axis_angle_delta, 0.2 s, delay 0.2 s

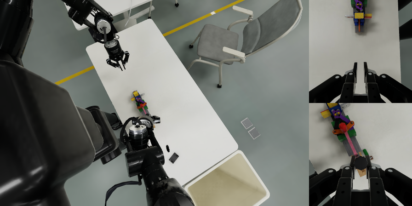R 285 -53 196, 21 31 -93, 91 -42 7, 20. L 284 284 172, -2 -31 -95, -100 1 1, 16. Camera 280 -142 846, 11 21 -97, 89 -46 0

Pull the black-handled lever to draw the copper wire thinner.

right position: -0.1 -3.8 0.0; rotation: 1.00 0.02 -0.05 11.5; gripper: 0.5
left position: 0.0 0.0 0.0; rotation: 0.99 0.10 0.12 0.1; gripper: 1.6
